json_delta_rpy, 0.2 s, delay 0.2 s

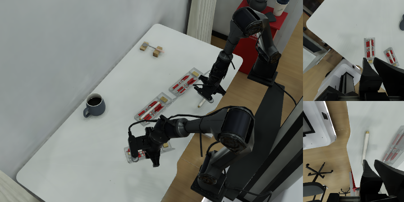R 177 -163 72, 12 -23 -97, 98 -12 15, 26. L 233 338 217, 25 3 -97, 67 -72 15, 24. Camera -26 742 1232, 30 -50 -82, -86 -51 0

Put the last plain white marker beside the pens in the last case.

{"right": {"position": {"x": 0.1, "y": -0.4, "z": -6.5}, "grip": 0.25}}
